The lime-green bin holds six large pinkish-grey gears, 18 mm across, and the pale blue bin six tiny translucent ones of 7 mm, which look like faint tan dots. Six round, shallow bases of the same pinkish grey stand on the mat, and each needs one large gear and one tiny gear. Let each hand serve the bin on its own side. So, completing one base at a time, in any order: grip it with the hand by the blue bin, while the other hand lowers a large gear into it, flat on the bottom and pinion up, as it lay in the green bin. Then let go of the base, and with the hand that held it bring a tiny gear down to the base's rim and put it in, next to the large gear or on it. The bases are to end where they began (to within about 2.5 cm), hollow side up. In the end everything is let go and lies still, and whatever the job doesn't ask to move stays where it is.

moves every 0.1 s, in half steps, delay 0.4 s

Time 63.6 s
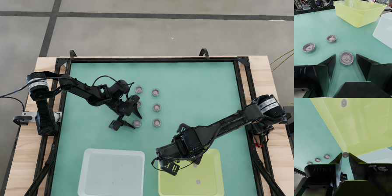C566 R521731296480597514455504411016 L486753331569558456447498415053

R490502506
R458504524
R424512548
R397520574
R388528595
R393536611
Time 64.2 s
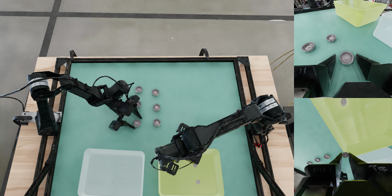C566 R518731298480597514454503411016 L486753331569558456447498415053

R410538613
R434536599
R463524565
R486512524
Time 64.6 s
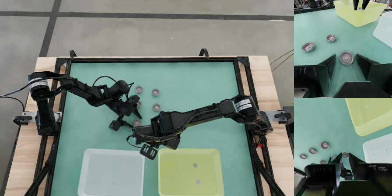C566 R497737316480597514454503411016 L486753331569558456447498415053

R497504502
hold
hold
hold
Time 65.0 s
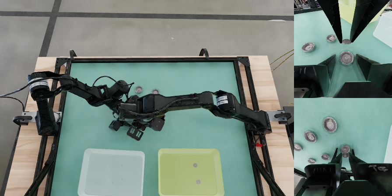C566 R488743330481597513454503411016 L486753331569558456447498415053

hold
R499504503 L500500500500500500471
R498504501 L500500500500500500471
R494512506 L498502501500500500482
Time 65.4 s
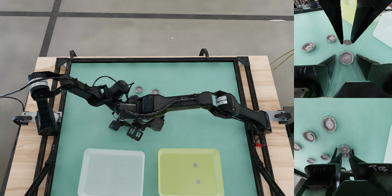C566 R488743329481597513455503411016 L486753331569558456447498415053

R492520507 L500500500500500500490
R491524508 L500500500500500500490
R491522508 L500500500500500500490
R491524505
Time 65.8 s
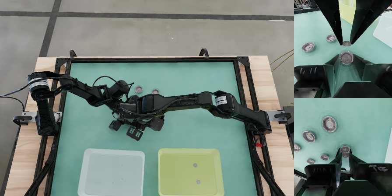C566 R488744330481597513455503411016 L486753331569558456447498415035

R491524505
R495522503
R499522503
R500514500500500500514
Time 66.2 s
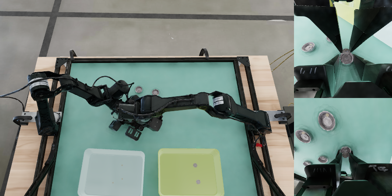C566 R486749331481597513454503411016 L486753331569558456447498415035

R498506501
R501500502500500500496
R503496501
R503486501
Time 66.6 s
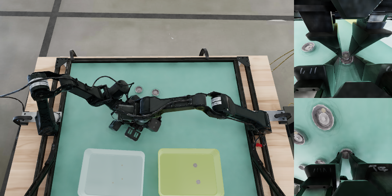C566 R485752331480597513454502411020 L486753331569558456447498415035

R502478499
R506474494500498500512 L500500500500500500514
R513478490500498500512 L500498500500500500513
R522476483500500500508 L498486497504500507510
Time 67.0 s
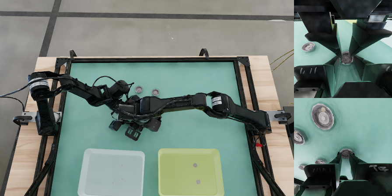C566 R486752332481597513454503411017 L486753331569558456447498415035

R528470477 L498474492508500514500
R543460466 L489462469516500523500
R557452459 L479456450520500532500
R571444446 L470446427524500535471
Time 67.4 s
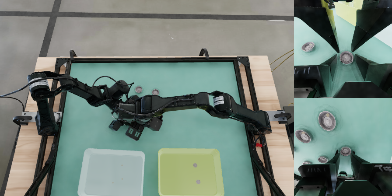C566 R488747330481597513455503411028 L486752331568559457448498415047

R577438441 L466440416521500534471
R579436441 L464436408521500534481
R579436441 L465436410521500534500
R578438442 L465438414522500536500
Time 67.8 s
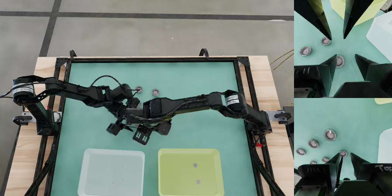C566 R498737322481597513455503411028 L482744321554577465447498415037

R574442444 L466442416522500536500
R560452457 L472452433521498534500
R549460465 L476460445521500534500
R525480483 L487480473514500520500
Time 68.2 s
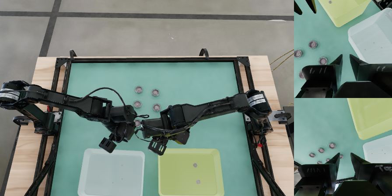C566 R513724309480597513455503411028 L475731303533592478446499416018

R507494496 L497494490506500506500
hold
hold
hold
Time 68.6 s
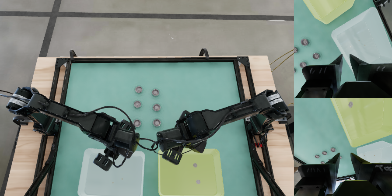C566 R523715302480597513455503411028 L470723292512599492447499415018

hold
R505508493499500498500
R517534474494502494500
R535568453490506487500
R554594437487508482500
R573604434486508480500
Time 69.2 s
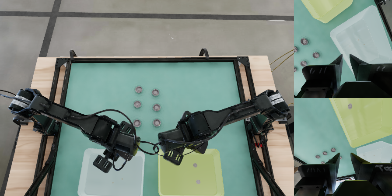C566 R523716302480597513455503411028 L471723292513599492447500415018

R584604441488510479500
R586594454491510480500
R575574467495508482500
R549544481497506490500
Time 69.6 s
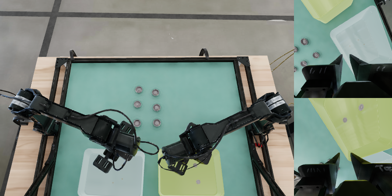C566 R533733291491599507451502413028 L471723292513599492447500415018

R519516494
R504504500
hold
hold
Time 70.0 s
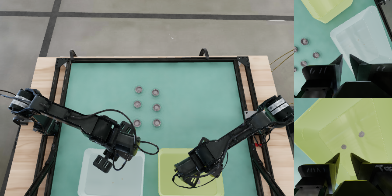C566 R548747284502600503446504416028 L471723292513599492447500415018

hold
hold
L497512483499500503500
L491548443503500510500
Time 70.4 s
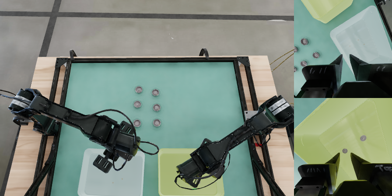C566 R548748284502600503446504416028 L471723292513599492447500415018

L477590398508500518500
L458616377513500523500
L449610389514500517500
L458576425510500510500
L481532470505500504500
L497506495
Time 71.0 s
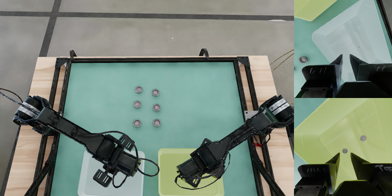C566 R548748284502600503446504416028 L466738275502600497447498415018

hold
hold
hold
hold
